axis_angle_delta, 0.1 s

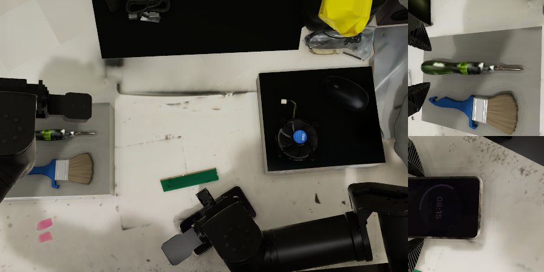R 226 3 -3, 1 -1 -100, 92 38 0, 86. L 489 371 152, 5 30 -95, -99 17 0, 50. Camera 214 40 1117, 19 -4 -98, -20 -98 0

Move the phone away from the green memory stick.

right position: -0.4 0.3 -0.1; rotation: 0.69 0.71 0.12 0.6; gripper: 9.5
left position: 0.0 0.0 0.0; gripper: 5.0
